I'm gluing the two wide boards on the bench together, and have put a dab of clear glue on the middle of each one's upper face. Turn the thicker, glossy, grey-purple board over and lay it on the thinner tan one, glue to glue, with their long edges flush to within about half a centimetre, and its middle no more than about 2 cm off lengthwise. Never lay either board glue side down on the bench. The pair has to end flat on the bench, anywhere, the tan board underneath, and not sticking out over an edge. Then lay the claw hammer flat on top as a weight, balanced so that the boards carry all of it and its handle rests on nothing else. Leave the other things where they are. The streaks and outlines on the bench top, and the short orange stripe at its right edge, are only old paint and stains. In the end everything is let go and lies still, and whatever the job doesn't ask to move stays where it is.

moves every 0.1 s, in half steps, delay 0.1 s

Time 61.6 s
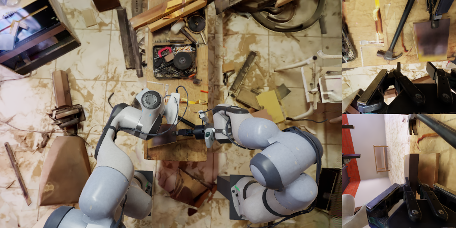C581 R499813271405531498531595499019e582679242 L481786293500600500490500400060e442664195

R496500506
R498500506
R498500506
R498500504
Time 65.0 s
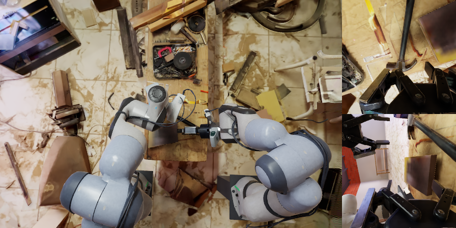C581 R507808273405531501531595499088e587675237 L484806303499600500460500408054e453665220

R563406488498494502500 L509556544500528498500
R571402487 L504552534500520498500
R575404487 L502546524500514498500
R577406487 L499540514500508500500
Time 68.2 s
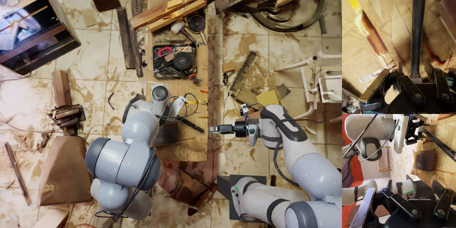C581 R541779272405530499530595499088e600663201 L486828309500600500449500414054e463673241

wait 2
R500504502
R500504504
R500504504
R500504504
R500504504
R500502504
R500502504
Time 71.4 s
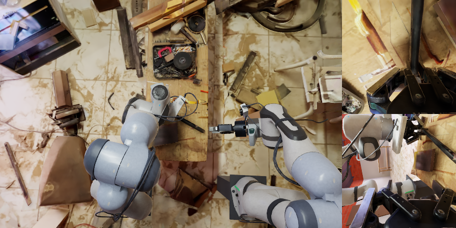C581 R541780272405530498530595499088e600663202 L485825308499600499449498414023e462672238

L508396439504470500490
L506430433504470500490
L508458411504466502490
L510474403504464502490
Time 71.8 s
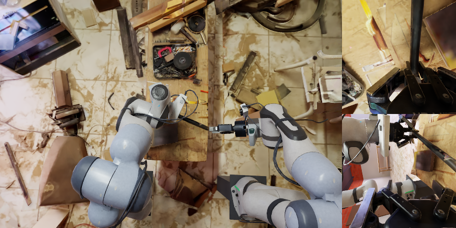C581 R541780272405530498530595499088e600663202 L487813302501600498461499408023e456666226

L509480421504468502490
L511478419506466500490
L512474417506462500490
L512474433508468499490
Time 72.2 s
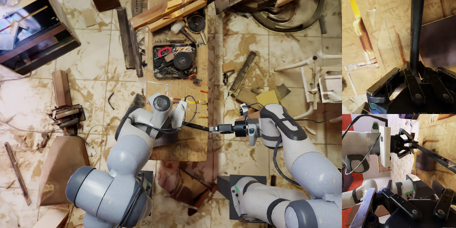C581 R541780272405530498530595499088e600663202 L488813289499600496479496402023e454664218

L513472425508466499490
L513472425508466499490
L514472433508468497490
L512488443508474497490
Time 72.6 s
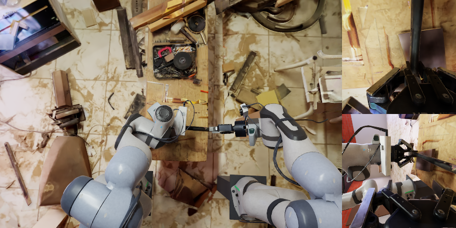C581 R541780272405530498530595499088e600663202 L489812279498600496495496400023e452663211

L511502455508478495490
L512512467508482495490
L512514473508484495490
L515512479506486496490
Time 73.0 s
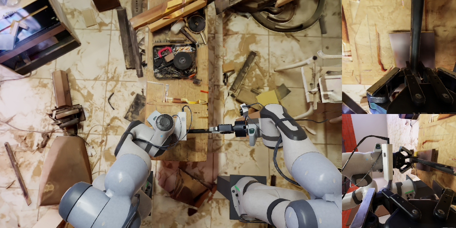C581 R541780272405530498530595499088e600663202 L489815273498600498503498400023e451663208

L515508485506488496490
L516510493504492496490
L516512497504494498490
L516516501504496498490
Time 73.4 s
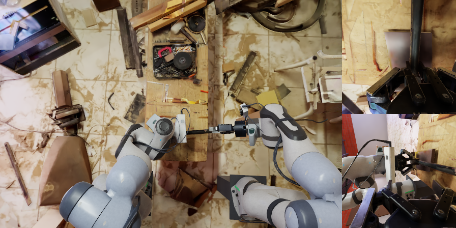C581 R541780272405530498530595499088e600663202 L489816271499600499506499400023e451663208

L516518501504496498490
L514518503
L512512503
L510506503
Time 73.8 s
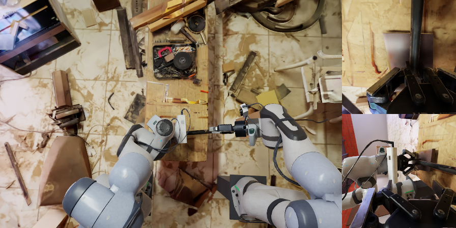C581 R541780272405530498530595499088e600663202 L490819270499600499506499400023e453663211

L510500505
L512498505
L513496507
L513496507
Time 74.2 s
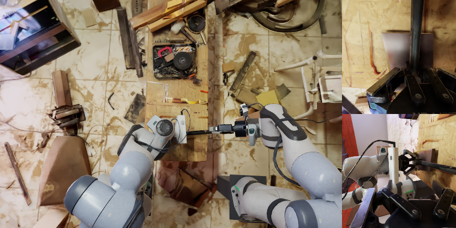C581 R541780272405530498530595499088e600663202 L490819270499600499506499400023e453663212

L510498505
L508498501
L506500500
hold
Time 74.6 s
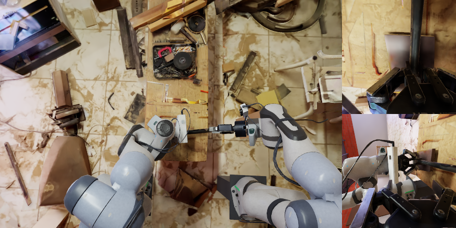C581 R541780272405530498530595499088e600663202 L491819271500600500508500400023e453663212

hold
hold
hold
hold
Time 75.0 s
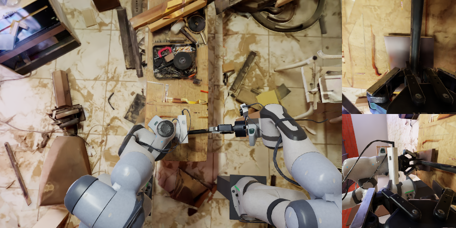C581 R541780272405530498530595499088e600663202 L492819271500600500508500400023e454663212

L496500502500500500531
L496500502500500500531
L496500502500500500531
L496500498498500500522
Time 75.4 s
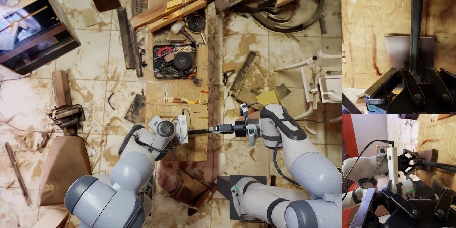C581 R541780272405530498530595499088e600663202 L492819271500600501507501400045e453663212

L496502496498500500510
L496502494
L498502494
L498502494
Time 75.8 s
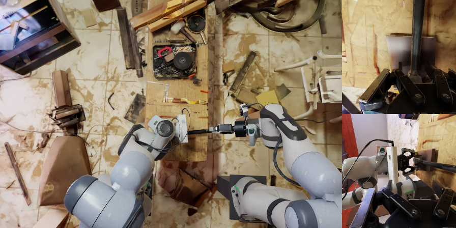C581 R541780272405530498530595499088e600663202 L491819272500600501508501400054e453663212

L498502494
L498502494
L498502494
L500502496
L500480496
L500456498
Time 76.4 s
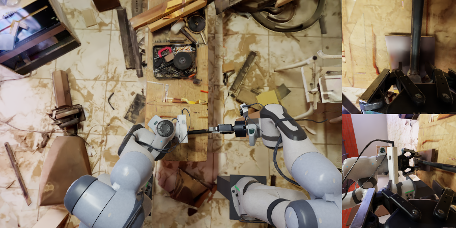C581 R541780272405530498530595499088e600663202 L491819271500600500507500400054e453663211

L500408500
L504362504
L504328506
L504312504506498496500
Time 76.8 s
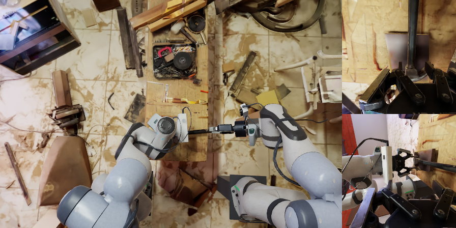C581 R541780272405530498530595499088e600663202 L491810271498600497507497400054e448663202

L502360500508498495500
L502414498506498496500
L502464498504500496500
L502492498
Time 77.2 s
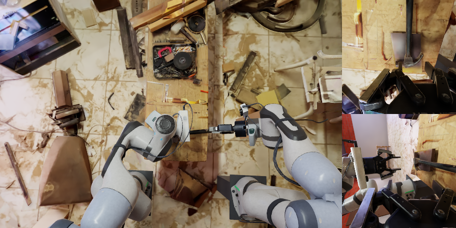C581 R541780272405530498530595499088e600663202 L491790271499600500507500400054e437666183

hold
hold
hold
hold
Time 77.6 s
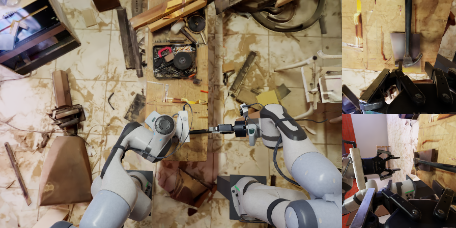C581 R541780272405530498530595499088e600663202 L491790271500600499507499400054e436667182

hold
hold
hold
hold
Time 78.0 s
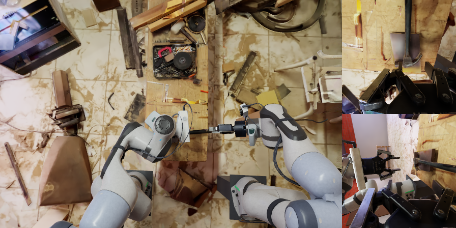C581 R541780272405530498530595499088e600663202 L491790271500600499507499400054e436667182

hold
hold
hold
hold
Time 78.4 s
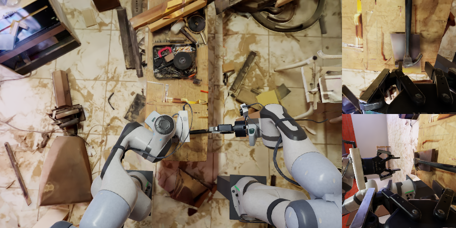C581 R541780272405530498530595499088e600663202 L491790271500600500507500400054e436667182

hold
hold
hold
hold
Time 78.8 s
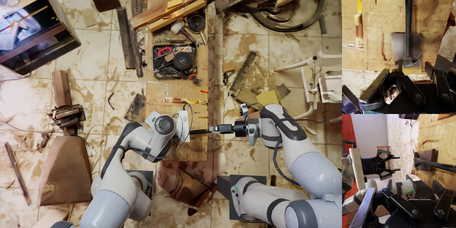C581 R541780272405530498530595499088e600663202 L491789271500600500507500400054e436667182

done
